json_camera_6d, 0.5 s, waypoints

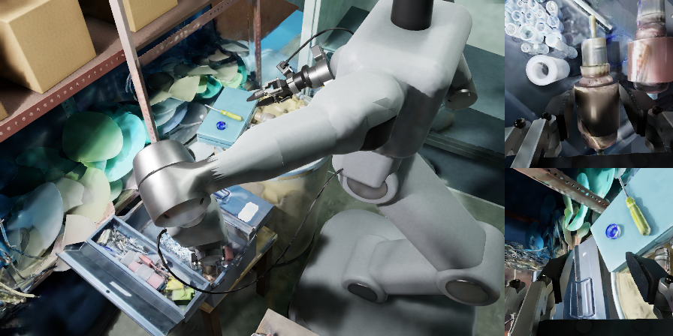R 6 -199 1191, -85 33 41, 47 13 87, 57. L -130 292 1171, -8 48 87, 98 -13 16, 44. Camera 1109, 0 -66 -75
{"right": {"position": [0.006, -0.199, 1.191], "rotation": [-0.234, -0.935, 0.268, 0.473, 0.132, 0.871], "gripper": 0.057}, "left": {"position": [-0.130, 0.292, 1.171], "rotation": [-0.190, -0.866, 0.463, 0.978, -0.126, 0.165], "gripper": 0.044}}

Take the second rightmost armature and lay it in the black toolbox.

{"right": {"position": [0.006, -0.198, 1.191], "rotation": [-0.235, -0.935, 0.266, 0.477, 0.128, 0.870], "gripper": 0.058}, "left": {"position": [-0.130, 0.297, 1.177], "rotation": [-0.192, -0.866, 0.462, 0.978, -0.128, 0.167], "gripper": 0.000}}
